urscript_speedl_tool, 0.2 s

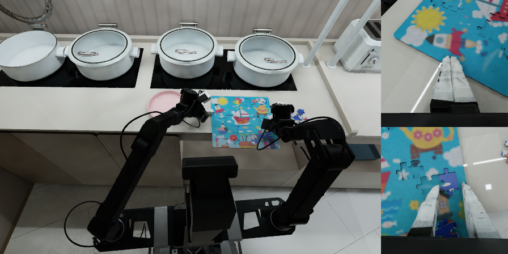R 378 782 532, 14 72 67, 98 1 -22, 33. L 109 794 611, 77 50 41, 46 1 -89, 0. Camera 809, 0 84 55, 100 0 0

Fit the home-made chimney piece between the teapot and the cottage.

speedl(in_tool([0.009, -0.007, 0.030, -0.03, -0.07, -0.02]), a=5) # right
rq_move(255) # right
speedl(in_tool([-0.021, -0.002, 0.007, 0.00, -0.08, -0.05]), a=5) # left
rq_move(255) # left
